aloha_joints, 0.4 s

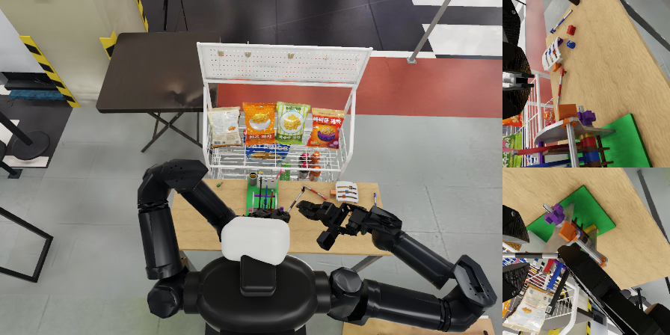R joints 105 -76 -88 -142 17 -11 25, 342 -179 253, 45 61 -65, 38 53 76, 24. L joints 57 170 46 -143 -37 37 -40, 325 -126 231, 47 -53 -71, 57 79 -22, 15. Camera -112 20 1347, 50 -1 -86, 0 -100 1
[0.987, 2.961, 0.800, -2.498, -0.640, 0.650, -0.700, 0.16, 1.829, -1.329, -1.531, -2.483, 0.300, -0.196, 0.436, 0.26]

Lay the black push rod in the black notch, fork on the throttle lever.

[1.031, 2.982, 0.814, -2.486, -0.717, 0.660, -0.783, 0.00, 1.829, -1.330, -1.531, -2.483, 0.300, -0.196, 0.436, 0.26]
